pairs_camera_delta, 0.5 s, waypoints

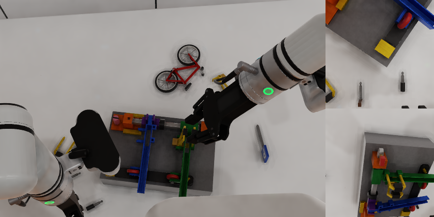R 54 34 616, -55 47 69, 6 85 -52, 30. L -161 176 659, 0 43 90, 47 80 -38, 15. Camera 753, 0 -43 -91

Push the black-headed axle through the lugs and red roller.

R: position x=+0 y=+11 z=+2 rotation rx=+7.7 ry=-10.7 rz=-17.4 grip=-1 | L: position x=+0 y=+0 z=+0 grip=+1
